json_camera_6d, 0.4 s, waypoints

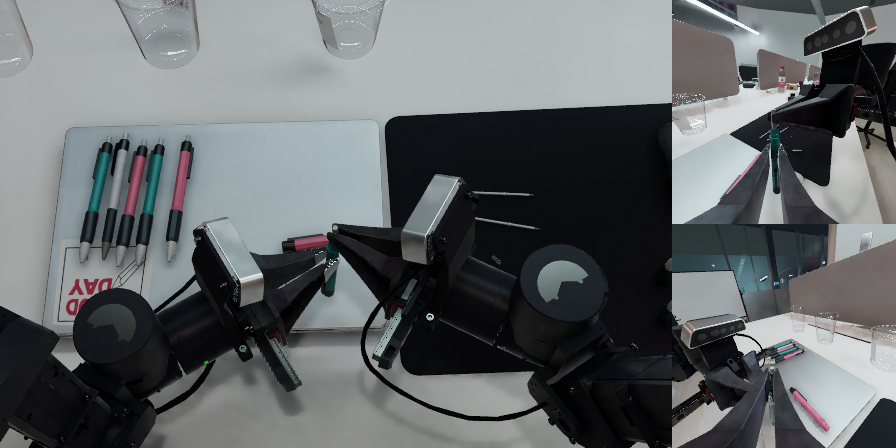R 8 11 779, -88 -41 22, 46 -73 51, 6. L -12 33 810, 86 -47 18, 50 74 -45, 9. Camera 849, -2 -44 -90
{"right": {"position": [0.008, 0.011, 0.779], "rotation": [0.049, -0.550, -0.834, 0.465, -0.726, 0.506], "gripper": 0.006}, "left": {"position": [-0.012, 0.033, 0.810], "rotation": [-0.077, -0.482, -0.873, 0.501, 0.738, -0.452], "gripper": 0.009}}

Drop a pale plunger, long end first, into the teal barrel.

{"right": {"position": [0.008, 0.014, 0.781], "rotation": [0.044, -0.556, -0.830, 0.466, -0.724, 0.509], "gripper": 0.021}, "left": {"position": [-0.012, 0.033, 0.810], "rotation": [-0.077, -0.482, -0.873, 0.501, 0.738, -0.452], "gripper": 0.000}}
